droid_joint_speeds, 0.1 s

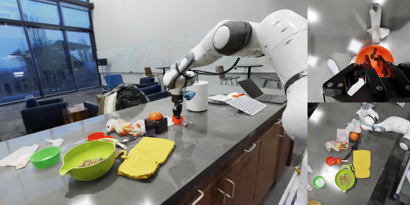R joints -28 42 9 -83 -6 125 -41, 674 -257 32, 0 1 -100, -39 92 1, 22. Camera 27 482 412, 74 -62 -26, -65 -75 -7

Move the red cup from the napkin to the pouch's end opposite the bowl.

[0.00, -0.09, 0.00, 0.03, 0.02, -0.12, -0.01, 0.75]
